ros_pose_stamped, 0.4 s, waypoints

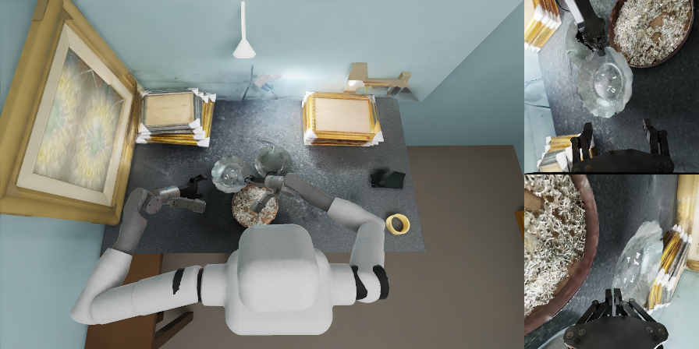R 406 106 86, 27 71 -64, 23 60 76, 3. L 351 278 198, 38 -55 -74, -77 25 -58, 72. Camera 58 34 1259, 31 0 -95, -2 -100 -1
right_pose: {position: {x: 0.4058, y: 0.1056, z: 0.0865}, orientation: {x: 0.164, y: 0.892, z: 0.414, w: 0.077}}
right_gripper: {position: 0.0032}
left_pose: {position: {x: 0.3506, y: 0.2785, z: 0.1979}, orientation: {x: -0.497, y: 0.790, z: -0.359, w: 0.015}}
left_gripper: {position: 0.0724}

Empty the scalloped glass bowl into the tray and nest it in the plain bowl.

right_pose: {position: {x: 0.3596, y: 0.0781, z: 0.0854}, orientation: {x: 0.118, y: 0.901, z: 0.413, w: 0.054}}
right_gripper: {position: 0.0000}
left_pose: {position: {x: 0.3506, y: 0.2784, z: 0.1979}, orientation: {x: -0.497, y: 0.790, z: -0.359, w: 0.015}}
